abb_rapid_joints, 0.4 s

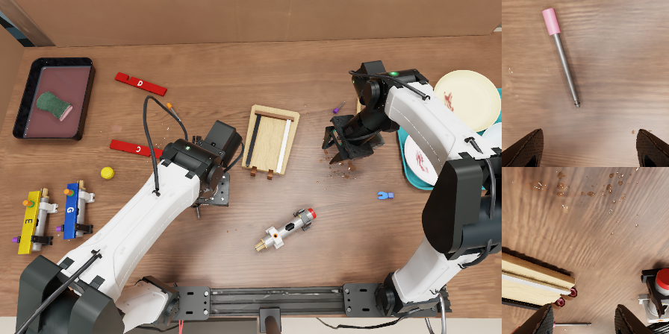R joints 7 112 84 -69 -25 77, 328 -140 105, -15 40 -90, -95 -32 1, 40. L joints -28 86 61 -64 -10 -26, 234 157 117, 8 15 -99, -4 -99 -15, 59. Camera 63 38 795, 33 2 -95, -2 -100 -3
T_ROB_R: MoveAbsJ [7.3,111.9,84.2,-68.6,-25.3,77.1], vmax, fine, tool0;
T_ROB_R: g_MoveTo 39.8;
T_ROB_L: MoveAbsJ [-27.9,86.1,60.5,-64.4,-10.0,-25.9], vmax, fine, tool0;
T_ROB_L: g_MoveTo 59.3;

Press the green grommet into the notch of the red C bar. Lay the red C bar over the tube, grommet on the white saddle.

T_ROB_R: MoveAbsJ [6.1,120.4,100.6,-73.1,-13.4,84.3], vmax, fine, tool0;
T_ROB_R: g_MoveTo 38.7;
T_ROB_L: MoveAbsJ [-24.7,87.0,59.2,-60.4,-15.7,-33.8], vmax, fine, tool0;
T_ROB_L: g_MoveTo 60.5;
